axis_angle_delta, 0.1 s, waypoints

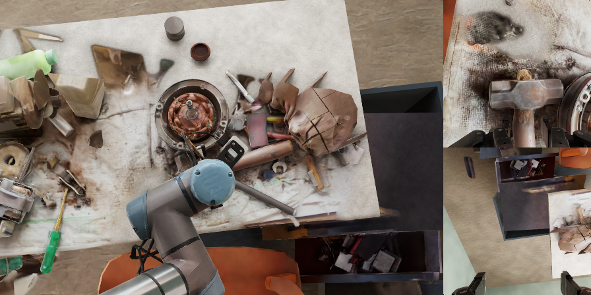R 375 -504 433, 48 -1 -88, 1 100 0, 88. L 458 33 54, 19 7 -98, 92 34 21, 41. Camera 274 -12 1276, 20 1 -98, 5 -100 0

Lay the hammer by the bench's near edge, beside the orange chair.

right position: 0.0 0.0 0.0; gripper: 8.8
left position: 0.2 0.2 -1.3; rotation: 0.46 0.24 -0.86 0.6; gripper: 4.2
